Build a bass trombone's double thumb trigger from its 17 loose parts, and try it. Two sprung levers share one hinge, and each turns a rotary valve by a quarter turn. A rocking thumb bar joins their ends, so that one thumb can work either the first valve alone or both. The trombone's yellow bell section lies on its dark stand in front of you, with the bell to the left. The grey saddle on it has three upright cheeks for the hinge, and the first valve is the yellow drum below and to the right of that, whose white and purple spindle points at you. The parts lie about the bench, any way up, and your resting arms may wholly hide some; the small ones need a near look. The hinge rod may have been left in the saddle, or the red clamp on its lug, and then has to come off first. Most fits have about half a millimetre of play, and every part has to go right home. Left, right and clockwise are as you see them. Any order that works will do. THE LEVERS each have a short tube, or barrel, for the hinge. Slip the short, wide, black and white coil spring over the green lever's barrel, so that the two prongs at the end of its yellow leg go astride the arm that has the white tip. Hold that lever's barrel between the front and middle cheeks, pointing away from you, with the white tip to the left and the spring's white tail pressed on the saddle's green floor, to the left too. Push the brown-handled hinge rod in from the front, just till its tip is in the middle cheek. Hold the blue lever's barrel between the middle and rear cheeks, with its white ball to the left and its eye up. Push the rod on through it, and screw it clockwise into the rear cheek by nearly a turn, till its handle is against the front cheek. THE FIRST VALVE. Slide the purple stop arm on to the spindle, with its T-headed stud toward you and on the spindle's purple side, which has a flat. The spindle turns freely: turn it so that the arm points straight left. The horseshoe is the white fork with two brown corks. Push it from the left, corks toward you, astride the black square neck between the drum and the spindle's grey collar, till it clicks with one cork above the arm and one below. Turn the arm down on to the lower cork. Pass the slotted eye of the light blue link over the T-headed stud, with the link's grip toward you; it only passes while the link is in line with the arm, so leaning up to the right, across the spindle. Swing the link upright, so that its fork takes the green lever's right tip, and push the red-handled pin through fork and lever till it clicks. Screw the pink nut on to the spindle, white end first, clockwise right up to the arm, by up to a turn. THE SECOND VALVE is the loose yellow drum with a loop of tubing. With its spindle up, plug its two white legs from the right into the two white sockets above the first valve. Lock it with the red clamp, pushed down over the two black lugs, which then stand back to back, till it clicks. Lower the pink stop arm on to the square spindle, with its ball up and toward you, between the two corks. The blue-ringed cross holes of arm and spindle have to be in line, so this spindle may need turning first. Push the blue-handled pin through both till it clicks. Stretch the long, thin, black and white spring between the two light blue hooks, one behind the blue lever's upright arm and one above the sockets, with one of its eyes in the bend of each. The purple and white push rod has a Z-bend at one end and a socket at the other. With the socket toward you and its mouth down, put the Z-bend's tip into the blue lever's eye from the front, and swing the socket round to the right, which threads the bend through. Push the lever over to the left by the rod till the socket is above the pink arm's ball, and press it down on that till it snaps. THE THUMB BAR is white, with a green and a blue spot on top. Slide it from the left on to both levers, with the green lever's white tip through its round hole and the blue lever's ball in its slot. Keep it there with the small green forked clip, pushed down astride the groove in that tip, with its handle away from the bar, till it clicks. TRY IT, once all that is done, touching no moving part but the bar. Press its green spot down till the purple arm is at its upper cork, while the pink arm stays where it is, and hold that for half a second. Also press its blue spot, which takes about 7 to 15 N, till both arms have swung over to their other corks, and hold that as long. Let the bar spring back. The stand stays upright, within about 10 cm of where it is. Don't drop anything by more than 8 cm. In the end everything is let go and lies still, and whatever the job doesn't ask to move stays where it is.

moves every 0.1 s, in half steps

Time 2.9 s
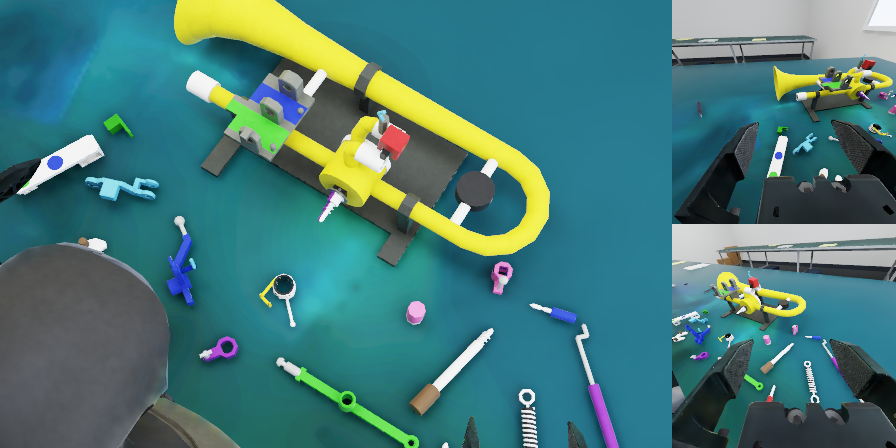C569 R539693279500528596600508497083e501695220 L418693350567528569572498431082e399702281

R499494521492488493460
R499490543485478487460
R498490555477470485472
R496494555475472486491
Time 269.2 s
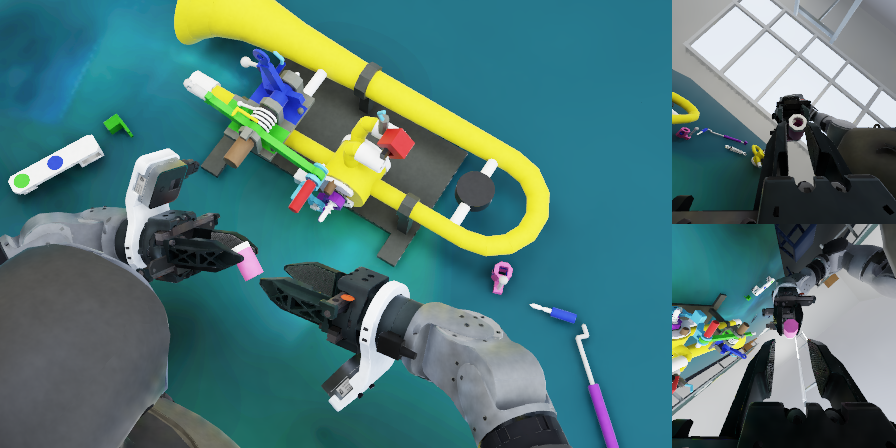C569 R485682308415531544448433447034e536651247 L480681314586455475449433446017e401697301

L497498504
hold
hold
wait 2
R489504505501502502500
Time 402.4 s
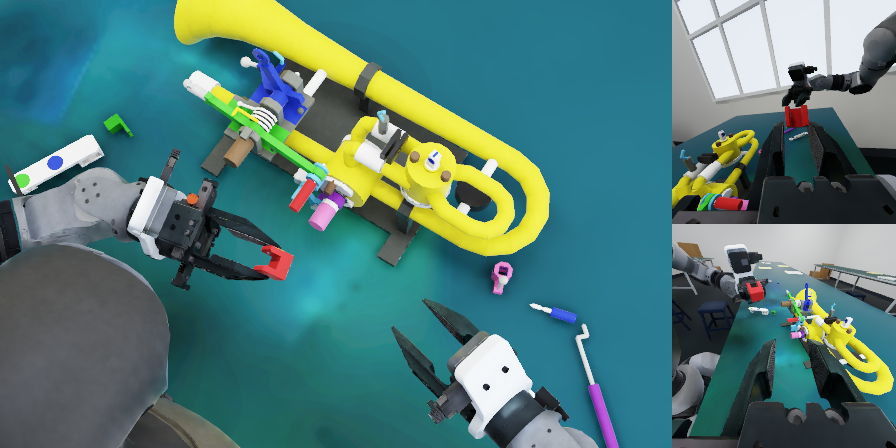C569 R515687301435516575575494566032e522685226 L485683311591481463464512407023e401686312

L489490487449492483490e491536464
L488492490450492485490e492534462
L487490493450494485490
L487490497451494487490
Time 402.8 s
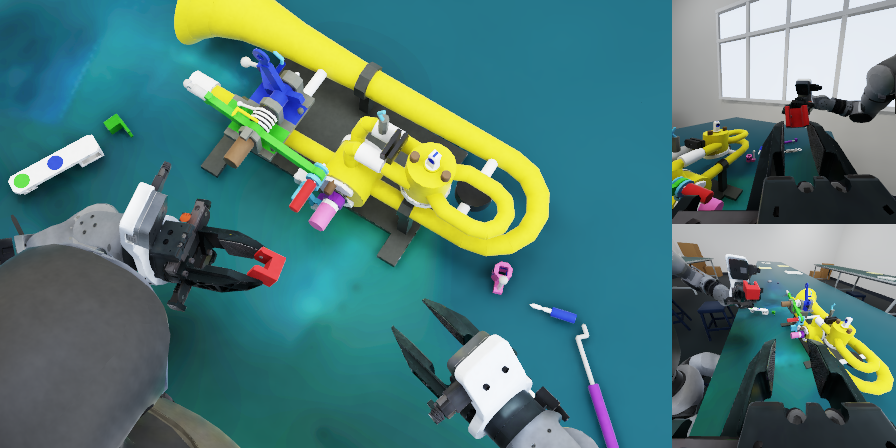C569 R515687301435516575575494566032e522685226 L483682311591466475470488406023e400691307

L488490499450494485490
L487492500448496486490
L486494503448498486490
L485496505447498488490
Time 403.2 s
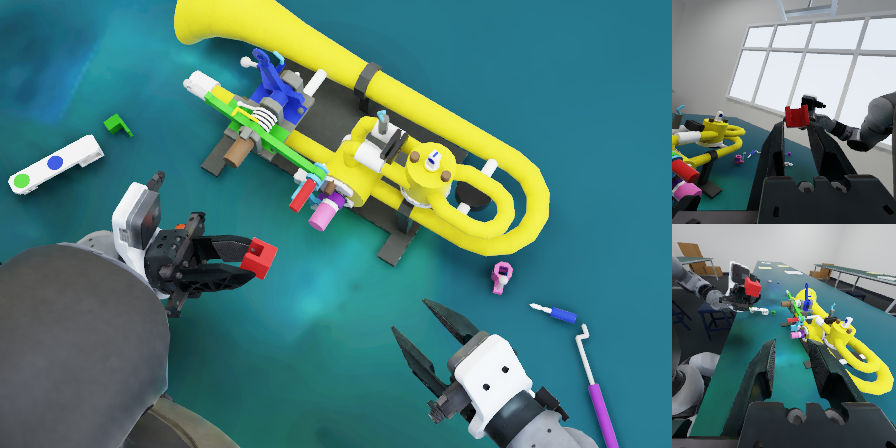C569 R515687301435516575575494566032e522685226 L481682313589455490472464411023e399694303

L485496505447498488490
L485498505446498487490
L485500505446498487490
L489500501464498491490
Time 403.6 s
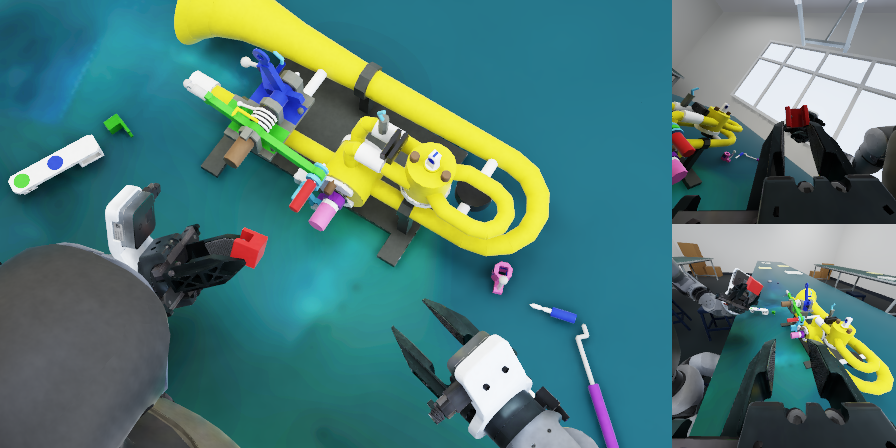C569 R515687301435516575575494566032e522685226 L479682315586450505472443423023e398695299

L494498496479500495490
L496498493489502496490
L498500492492502497490
L497500490492502497490
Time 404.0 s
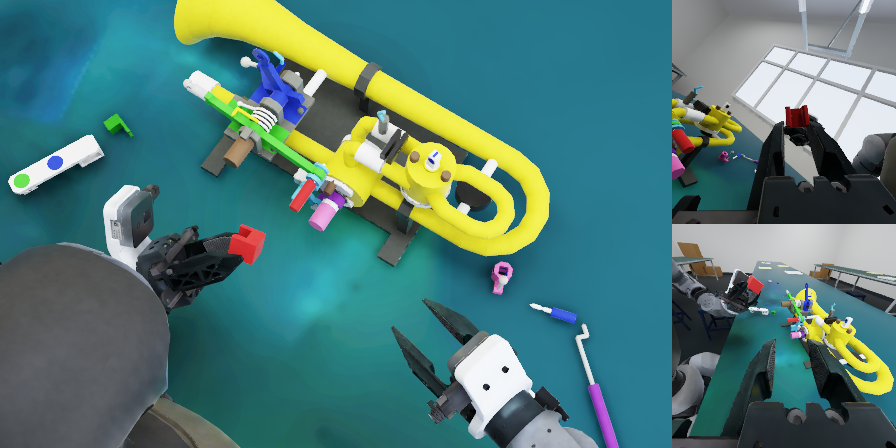C569 R515687301435516575575494566032e522685226 L479682316586449507471441425023e397695299

L497500490492502497490
L498500492495500498490
hold
hold
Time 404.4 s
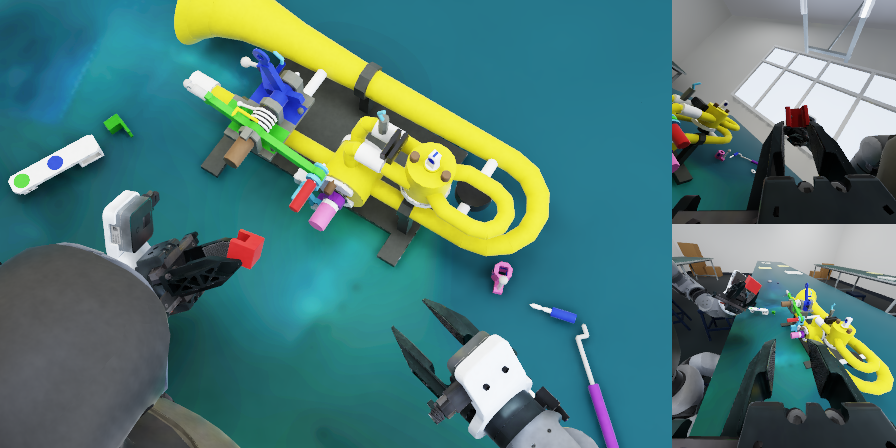C569 R515687301435516575575494566032e522685226 L479682315585449509471439427023e397695298

hold
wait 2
R503502501e500500500
R505508506499504494500e503498501
R510516515497508486500e504498503
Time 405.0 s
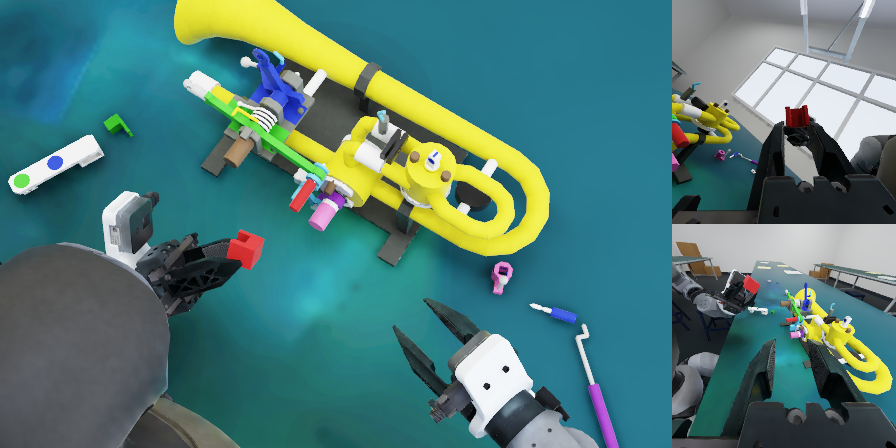C569 R515687301437517575576493565032e522685226 L479682315585449509471439427023e397695298

R516526523495512476500e507496505
R521534529496516469500e509496509
R529538535495518460500e510494511
R534536541499520453500e513494512
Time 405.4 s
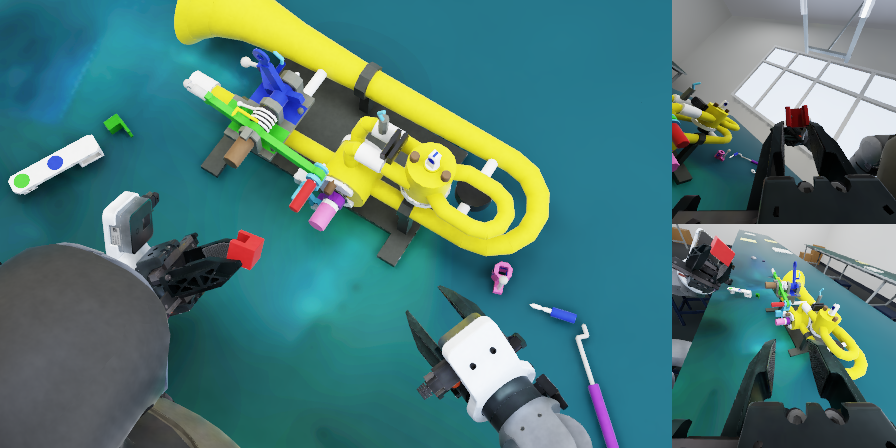C569 R519693306449531580579480558032e524684227 L479682315585449509471439427023e397695298

R540532545502522445500e514492515
R546524546508522440500e513492513
R547512548513520433500e514490515
R547498548520518428500e514488515
